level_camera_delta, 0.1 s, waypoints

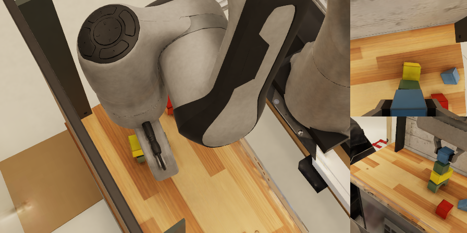R -42 737 308, 10 99 4, -37 0 93, 29. Camera 851, 0 91 41, 100 0 0

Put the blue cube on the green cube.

R503498501500500500496
